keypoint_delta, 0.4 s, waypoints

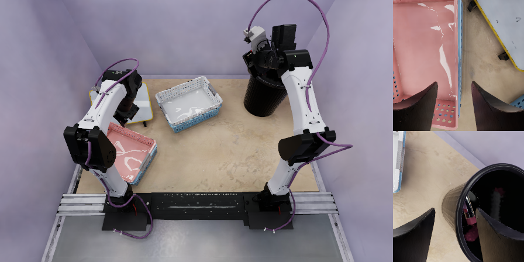R 244 527 601, -24 59 77, 80 -33 51, 57. L -307 681 425, -50 87 3, 41 21 89, 48. Camera 857, 0 87 48, 100 0 0

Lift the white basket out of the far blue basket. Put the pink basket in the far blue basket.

R427545537470488486488522488 L500500500498499496501501504
